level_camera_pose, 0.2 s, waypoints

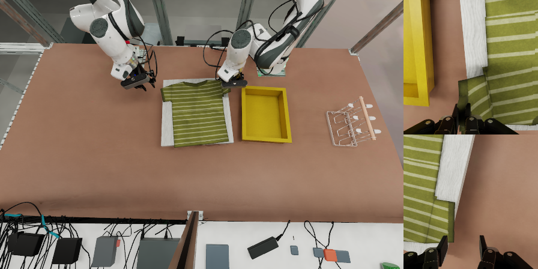R -285 730 519, 18 98 1, -94 17 -28, 49. L 164 766 569, 6 98 17, -100 6 2, 12. Camera 936, 0 95 32, 100 0 0
R429683380518598501406517472049 L541691392506598517400506502012

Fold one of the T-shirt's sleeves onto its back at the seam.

R429683380518598501405517472049 L531686389527594519404528499000
